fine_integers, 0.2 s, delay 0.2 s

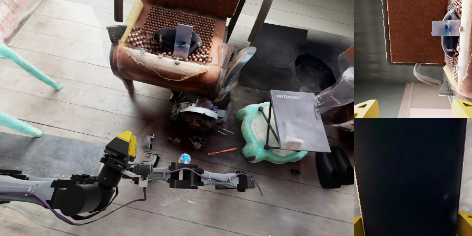R 76 92 15, 19 -12 -97, -30 -95 6, 67. L 130 96 597, 91 -42 6, 6 -1 -100, 56. Camera 14 -3 1057, 36 -7 -93, -3 -100 7
7559,9163,1498,30027,-4441,3212,6706,12962,9601,59657,-9239,14679,-15435,5562

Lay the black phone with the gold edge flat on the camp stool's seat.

7444,9748,5875,30224,-4514,3215,6011,12961,9580,59646,-9242,14670,-15448,5610
